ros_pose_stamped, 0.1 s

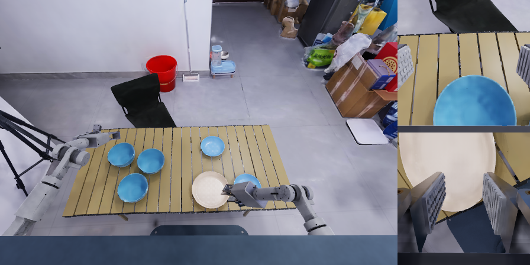R 326 -124 106, 26 39 -88, -51 -72 -47, 33. L 599 427 198, 73 -2 -69, -1 -100 1, 81. Base. Camera 61 -1 930, 59 0 -81, 0 -100 0
right_pose: {position: {x: 0.3261, y: -0.1238, z: 0.1063}, orientation: {x: -0.925, y: 0.294, z: -0.069, w: 0.230}}
right_gripper: {position: 0.0329}
left_pose: {position: {x: 0.5987, y: 0.4269, z: 0.1982}, orientation: {x: 0.918, y: -0.002, z: 0.396, w: 0.009}}
left_gripper: {position: 0.0806}
base: {forward: 0.0000, left: 0.0000, turn_left: 0.000}

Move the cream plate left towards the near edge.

right_pose: {position: {x: 0.3273, y: -0.1291, z: 0.1041}, orientation: {x: -0.926, y: 0.293, z: -0.071, w: 0.227}}
right_gripper: {position: 0.0346}
left_pose: {position: {x: 0.5987, y: 0.4269, z: 0.1979}, orientation: {x: 0.918, y: -0.002, z: 0.396, w: 0.009}}
base: {forward: -0.0002, left: 0.0002, turn_left: 0.000}
